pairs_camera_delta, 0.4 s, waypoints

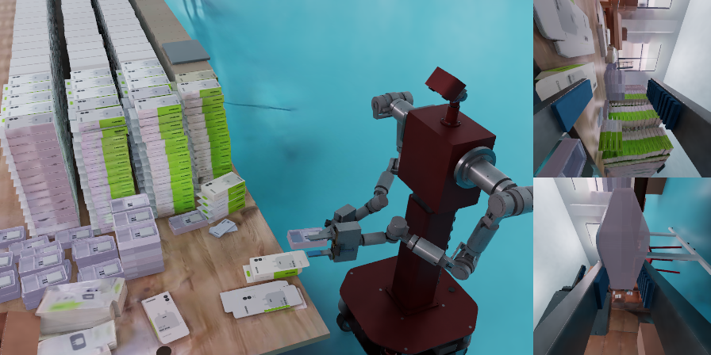R 214 228 2022, -73 34 -60, -6 83 55, 27. L 156 237 1821, -98 9 -20, 4 -83 -56, 63. Base. Head 0 54. Camera 1339, 0 -83 -56

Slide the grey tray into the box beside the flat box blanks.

R: position x=+6 y=+4 z=+0 rotation rx=-0.1 ry=-0.6 rz=+0.8 grip=-5 | L: position x=+0 y=+0 z=+0 grip=+1 | base forward=+0 left=+0 turn_left=+0.0
